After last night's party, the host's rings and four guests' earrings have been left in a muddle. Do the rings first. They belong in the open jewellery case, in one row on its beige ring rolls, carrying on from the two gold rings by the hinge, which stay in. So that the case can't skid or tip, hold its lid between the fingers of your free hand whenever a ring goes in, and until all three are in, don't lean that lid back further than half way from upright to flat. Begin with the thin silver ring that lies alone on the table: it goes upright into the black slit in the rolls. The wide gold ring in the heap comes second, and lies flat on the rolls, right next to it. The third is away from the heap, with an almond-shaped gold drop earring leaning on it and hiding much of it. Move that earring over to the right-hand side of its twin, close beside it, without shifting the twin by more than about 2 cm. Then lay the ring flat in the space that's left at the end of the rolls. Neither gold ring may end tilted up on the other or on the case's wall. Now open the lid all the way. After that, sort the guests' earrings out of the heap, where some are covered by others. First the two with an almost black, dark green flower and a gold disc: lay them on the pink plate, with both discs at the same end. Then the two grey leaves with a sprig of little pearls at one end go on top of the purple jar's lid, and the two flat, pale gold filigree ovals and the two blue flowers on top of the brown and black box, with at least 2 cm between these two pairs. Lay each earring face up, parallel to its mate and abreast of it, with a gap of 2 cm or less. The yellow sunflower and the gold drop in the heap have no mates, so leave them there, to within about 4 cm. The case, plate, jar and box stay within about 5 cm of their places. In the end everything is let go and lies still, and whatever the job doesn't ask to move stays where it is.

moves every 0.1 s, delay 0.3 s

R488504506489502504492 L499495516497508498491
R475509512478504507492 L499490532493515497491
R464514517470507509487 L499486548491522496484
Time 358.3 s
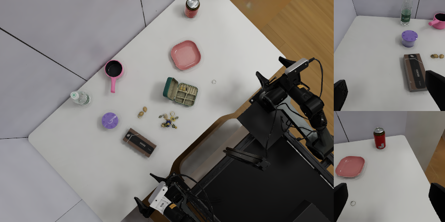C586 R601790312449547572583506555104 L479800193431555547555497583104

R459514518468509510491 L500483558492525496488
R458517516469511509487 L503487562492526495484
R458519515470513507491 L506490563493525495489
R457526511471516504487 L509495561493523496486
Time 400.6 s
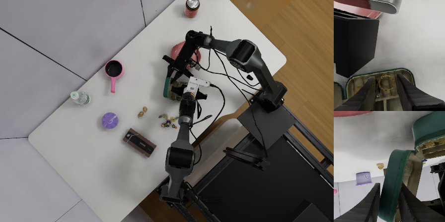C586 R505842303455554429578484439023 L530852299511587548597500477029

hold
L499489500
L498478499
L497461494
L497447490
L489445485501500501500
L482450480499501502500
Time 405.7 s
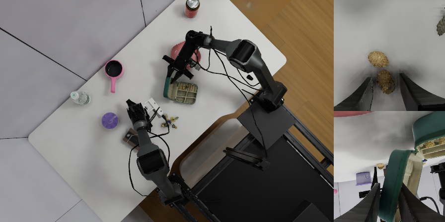C586 R505842303455554429578484439023 L471859266499600500567501425036

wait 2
L500500500500499500476
L500500500500499500476
L500500500500499500487
L500500500500500500494
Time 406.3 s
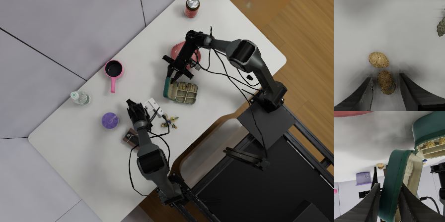C586 R505842303455554429578484439023 L471859266499600501567501425026

L500500500499500500494
L500500500500500500494
L500489501500500500504
L500478502
L503474506506496496500
L507472510512492491500
L518480521520486482500
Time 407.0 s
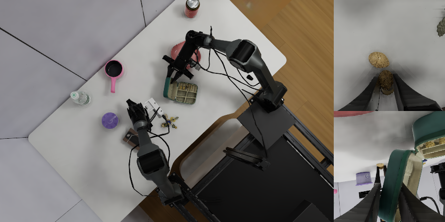C586 R505842303455554429578484439023 L472857266500600501567501426019

L526489528526482476500
L523499527524484479500
L516505523519487485500
L506508514511493493500
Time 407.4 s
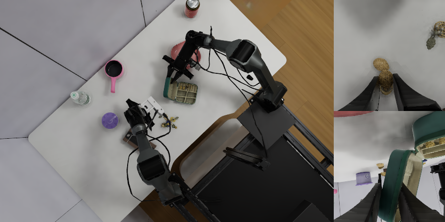C586 R505842303455554429578484439023 L478853270515597517576500435019

L502512508505497497500
L499512503
L499510501
L498508500
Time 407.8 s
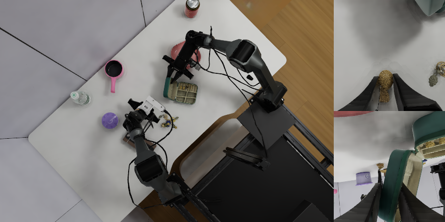C586 R505842303455554429578484439023 L482856276523591535582501443019

L498507500
L498505499
L499502499
hold
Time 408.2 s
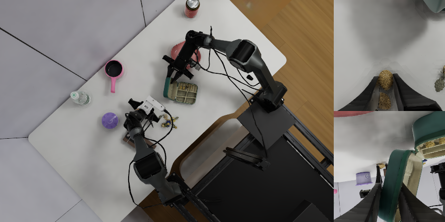C586 R505842303455554429578484439023 L482859277524591535582500443019

hold
L498500500
L498500500
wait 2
L499500500500500500514
L500500500500500500508
hold
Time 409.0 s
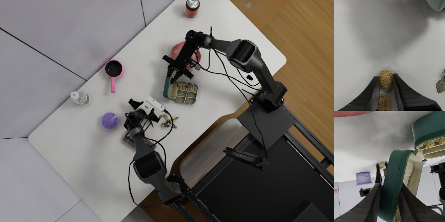C586 R505842303455554429578484439023 L482859277524591535582500443019

hold
hold
hold
hold
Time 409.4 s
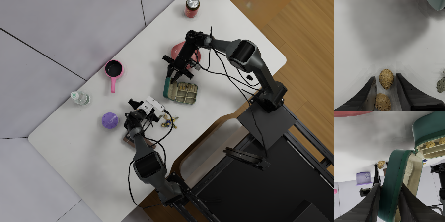C586 R505842303455554429578484439023 L482859277524591535582500443027

L499490500
L498481500501500501500
L494475494
L490471489502500500500
L481479477502498499500
L474488466502497497500
L475497466502498497506
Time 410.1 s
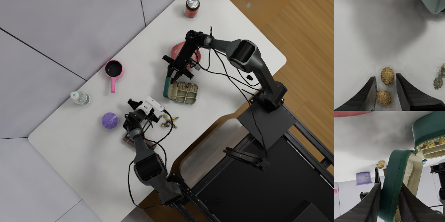C586 R505842303455554429578484439023 L480854276523590537583502444027

L480500472502499497506
L489503484
L496505491
L501503496
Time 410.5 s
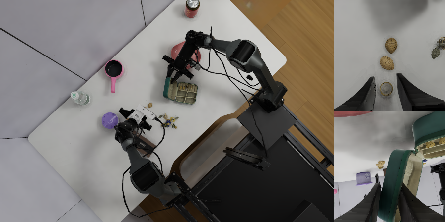C586 R505842303455554429578484439023 L470853265523589539586500449032

L502502498
L502501499
L502500499
L503500499
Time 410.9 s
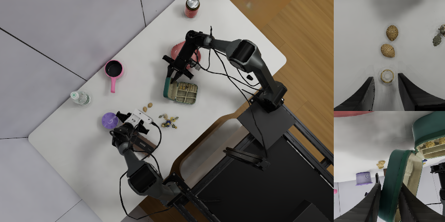C586 R505842303455554429578484439023 L469854263524589540585501447032

L503500499
L502500499
L502500499
hold
L502500499
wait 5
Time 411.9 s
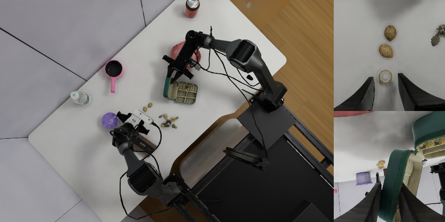C586 R505842303455554429578484439023 L470854263524589540585500447032

L502504503
L503509505
L502512504
L500513504
L498513503
L498512502
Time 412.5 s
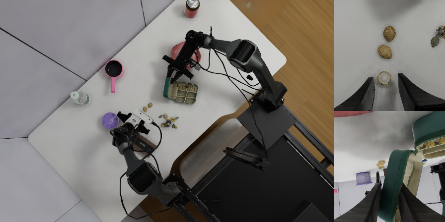C586 R505842303455554429578484439023 L471856263526588540585498448032

L498508502
L498505502
L498503502
L498502502
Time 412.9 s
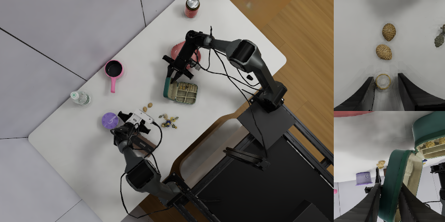C586 R505842303455554429578484439023 L471859264526588540585498448032

L498502502
L498502501
L498502501
L498502501
L498501500
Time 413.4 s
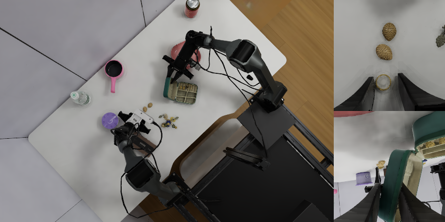C586 R505842303455554429578484439023 L471859264525588540585499448032

hold
L499501500500500501480
L500501500500500501480
L500501499500500501490
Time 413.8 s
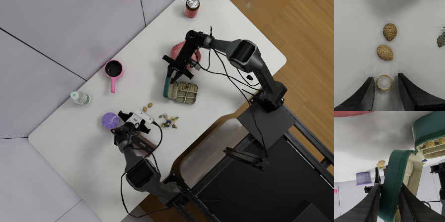C586 R505842303455554429578484439023 L471859264525588540585500447032

L499501499500500500494
L500501499500500500494
L500501499500500500494
L498490499500500501504
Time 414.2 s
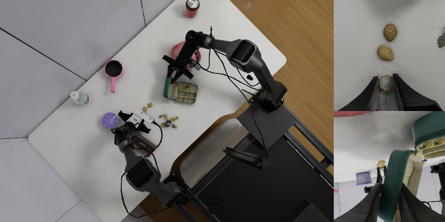C586 R505842303455554429578484439023 L471859264525588540585500447019

L497479498
L495463494
L494448491
L500444492
L505447494
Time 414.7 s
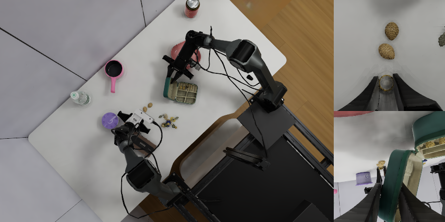C586 R505842303455554429578484439023 L470857263522589539585501448019

L527462501500497499500
L548475507500494499500
L564486507500492499500
L567492505500491499500
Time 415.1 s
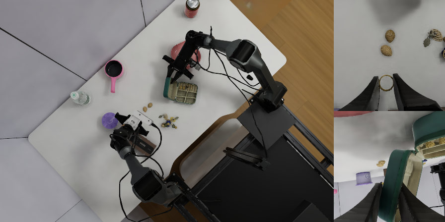C586 R505842303455554429578484439023 L473842262522589540586502450019

L566492511501489499500
L568491518502488498500
L562490534501488499500
L555489547501489499500
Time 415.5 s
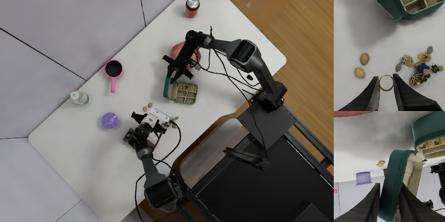C586 R505842303455554429578484439023 L493841264520589540590500456019

L552489559502489500500
L554490564503489500500
L555494558505489499500
L553497551506490498500
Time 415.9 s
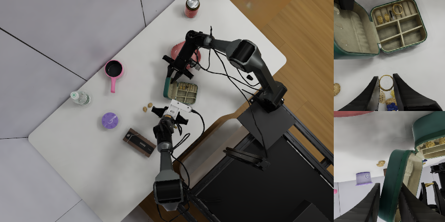C586 R505842303455554429578484439023 L516840279515590542595499468019

L540509536505493499500
L528518526504496499500
L515517517503498500500
L509511512
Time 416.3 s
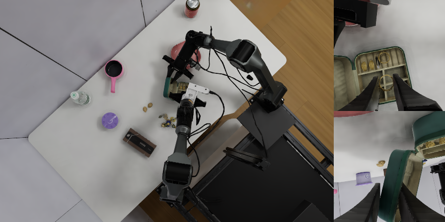C586 R505842303455554429578484439023 L531843292512588545597500476019

L505500510503499500500
L503493510503499500500
L501490509503500500500
L501489508
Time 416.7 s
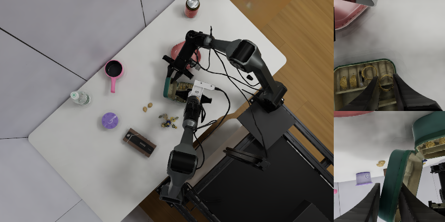C586 R505842303455554429578484439023 L535851294511589545597500478019

L501490507
L500490507
L500492506
L500494503
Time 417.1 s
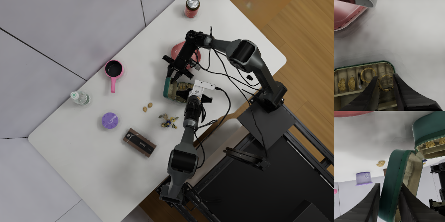C586 R505842303455554429578484439023 L535850296511588546598500478019

L500496501
L499497500
L500498500
L500498500
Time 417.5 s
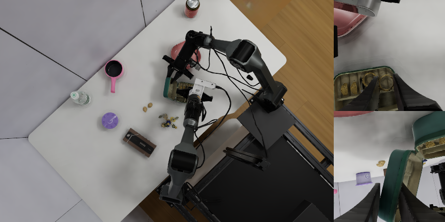C586 R505842303455554429578484439023 L535849297511587547597500477019

hold
hold
hold
hold
hold
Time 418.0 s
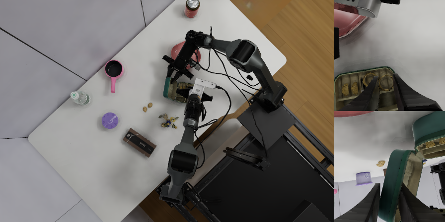C586 R505842303455554429578484439023 L535849297511587547597501477019

L500504500500499499500
L500508501
L500510501
L499512501
L499512500
L499511499
L499510498
L498510498
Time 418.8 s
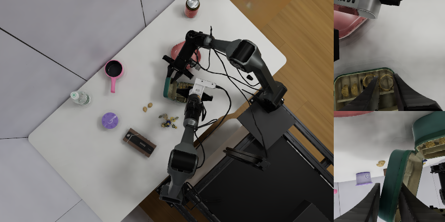C586 R505842303455554429578484439023 L536849297511587548597500477019

L498510498
L499510498
L498508498
L498505499
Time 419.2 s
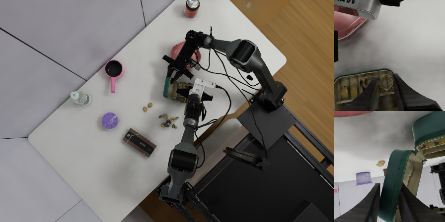C586 R505842303455554429578484439023 L536850297511587548597500478019

L499502500
hold
hold
hold
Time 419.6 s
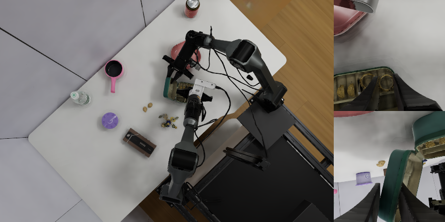C586 R505842303455554429578484439023 L536852297511587548597500478019

L500500500500499500514
L500500500500499500508
hold
hold
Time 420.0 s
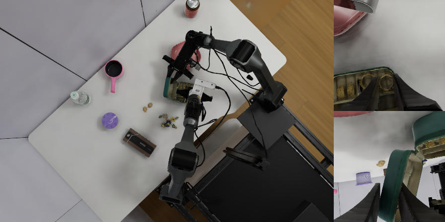C586 R505842303455554429578484439023 L536852297511587548598500479026

hold
hold
hold
hold
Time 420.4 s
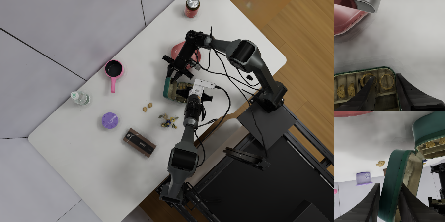C586 R505842303455554429578484439023 L535852297511587548598500479027

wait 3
R498500501500502497500 L500490498
R495501503500504494500 L499480496
R493501504500506490514 L498472490
R491501504500507488505 L497466485
R489502502499508485500 L497471485
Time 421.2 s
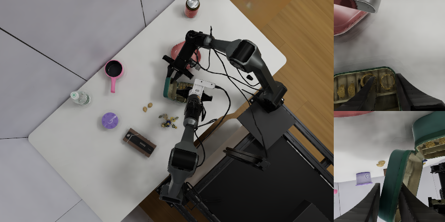C586 R504843304455556430576482437026 L535850297510587548598500479027

R488500500497509484495 L498478487
R488500499496510483500 L500487491
R488501498495511483500 L501492494
R488502498495511483500 L502495496
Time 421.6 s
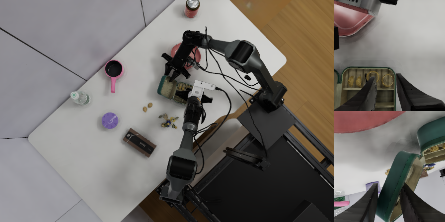C586 R502846307459565435566472430028 L534842294510587549598501479027

R489502497494511483500 L502496496
R490503497494510484500 L502495496
R491504496493510484500 L502495497
R494503494492508486500 L502496498
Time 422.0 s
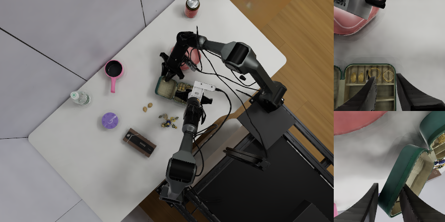C586 R498849308464570439551460424028 L534841293510587548598501479027

R496502492492507488500 L502497499
R499498492494504492500 L502498499
R500495492495501495500
R501493491496500497500
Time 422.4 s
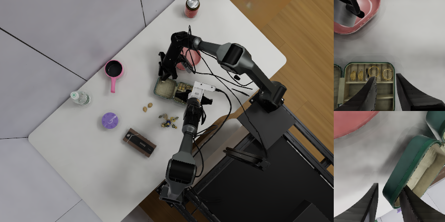C586 R495852309467573440537452420028 L534840292510587548598500479027

R501493491496499498500
R501493492496499499500
R501493492496499499500
R501493493496499499500
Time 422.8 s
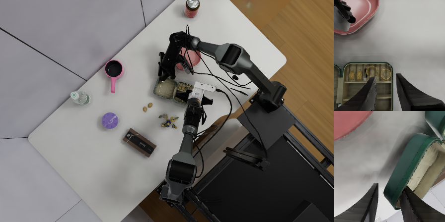C586 R495852309468573440535450420028 L534840292510587548598500479027

R500494495
R499496496
R499498498
hold
